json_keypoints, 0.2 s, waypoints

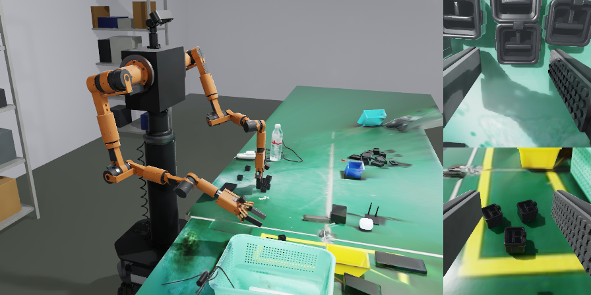R 623 -343 105, 91 -1 -41, 0 -100 1, 55. L 490 148 19, 0 0 -100, 7 -100 0, 55. Camera 935 -1682 909, -32 88 -34, 94 34 0
{"right": {"points": [514.1, -342.9, 154.7, 623.4, -306.2, 104.5, 623.3, -380.8, 105.4]}, "left": {"points": [489.7, 148.0, 139.5, 492.3, 110.9, 19.5, 486.8, 185.3, 19.5]}}

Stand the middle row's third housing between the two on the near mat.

{"right": {"points": [514.1, -342.8, 152.6, 623.0, -305.0, 102.0, 623.1, -380.7, 102.3]}, "left": {"points": [493.1, 150.3, 137.0, 495.2, 131.3, 16.8, 492.3, 172.0, 17.2]}}
